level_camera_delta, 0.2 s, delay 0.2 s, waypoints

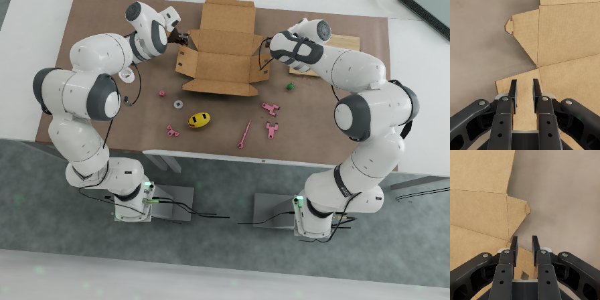R 213 1095 789, -40 82 42, 92 38 14, 22. L -175 1095 800, 38 88 28, 91 -30 -28, 22. Camera 1182, 1 97 26, 100 -1 0

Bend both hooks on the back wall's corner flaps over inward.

R499510542507498513499 L496507565512501477501
